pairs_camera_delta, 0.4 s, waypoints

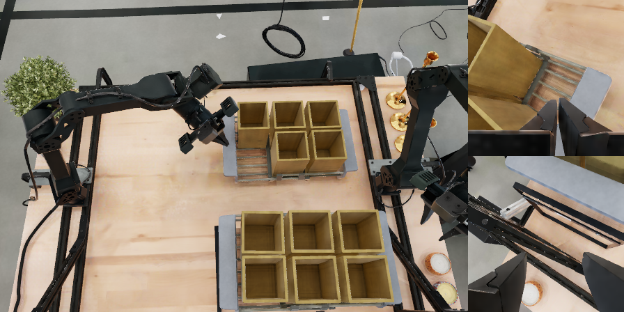R 418 151 736, -24 75 62, -55 -63 55, 40. L -23 -37 933, 61 55 57, -76 61 22, 0. Camera 1034, 0 -36 -93

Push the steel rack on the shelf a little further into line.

R: position x=+0 y=+0 z=+0 rotation rx=+0.0 ry=+0.0 rz=+0.1 grip=+1 | L: position x=+1 y=+107 z=-90 rotation rx=+9.3 ry=+0.5 rz=+21.6
